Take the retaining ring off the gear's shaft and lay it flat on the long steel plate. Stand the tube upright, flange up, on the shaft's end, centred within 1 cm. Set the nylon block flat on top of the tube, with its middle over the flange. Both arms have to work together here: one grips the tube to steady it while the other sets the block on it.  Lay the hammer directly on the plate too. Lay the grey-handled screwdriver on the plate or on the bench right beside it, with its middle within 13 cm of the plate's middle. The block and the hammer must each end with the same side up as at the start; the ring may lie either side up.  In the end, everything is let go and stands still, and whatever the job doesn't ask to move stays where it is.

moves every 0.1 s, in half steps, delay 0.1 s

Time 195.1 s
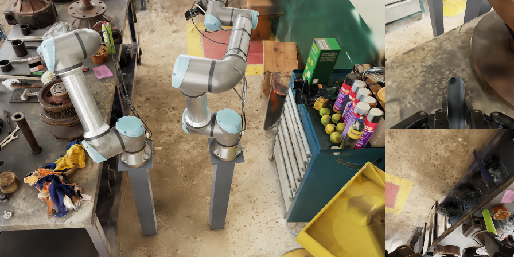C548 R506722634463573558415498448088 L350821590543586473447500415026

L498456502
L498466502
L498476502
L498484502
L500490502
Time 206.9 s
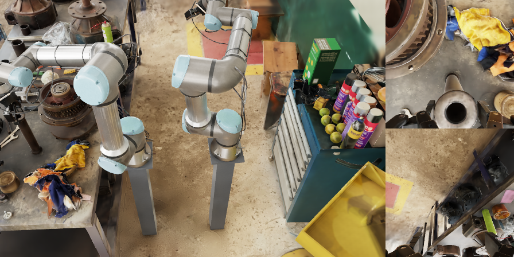C548 R506722634463573558415498448088 L313773506500600500508500400061

L500492500500502500460
L500488500500502500460
L500484500500500500460
L498474500
L498466502
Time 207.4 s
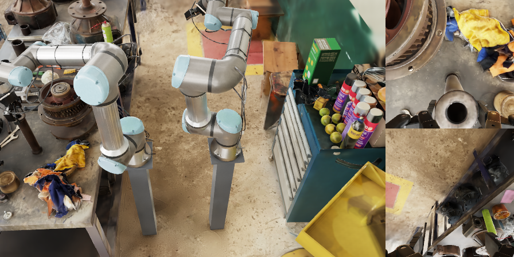C548 R506722634463573558415498448088 L313773506501600500508500400060

L498462502
L498460502
L498468500
L498476500
L498482500
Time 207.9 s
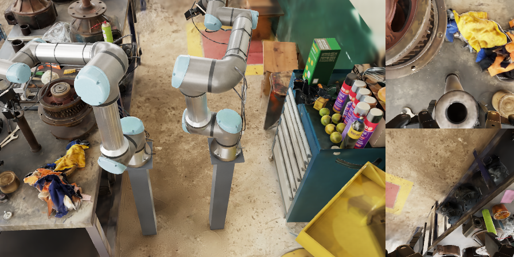C548 R506722634463573558415498448088 L313769506501600499508499400060

L498486500
L498490500
L498492500
L498494500
hold
